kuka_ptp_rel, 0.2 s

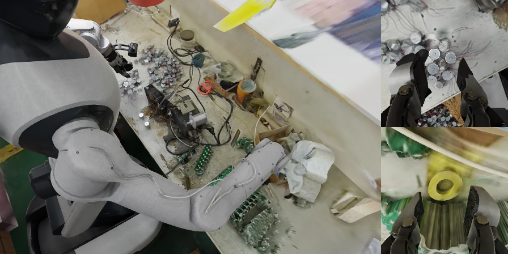R joints -32 -51 28 -55 -26 3 70, 487 -355 34, 6 1 -100, 19 -98 0, 52. L joints 144 -42 -119 -131 42 -11 -48, 228 360 138, 39 -18 -90, -42 -91 0, 31. Camera 97 -507 985, 25 45 -86, 87 -49 -1

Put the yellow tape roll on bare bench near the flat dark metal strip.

R: PTP_REL {A1 -0.32, A2 -0.67, A3 -0.25, A4 1.45, A5 -0.08, A6 -0.61, A7 -1.08}
R: GRIP(53.1)
L: GRIP(30.6)
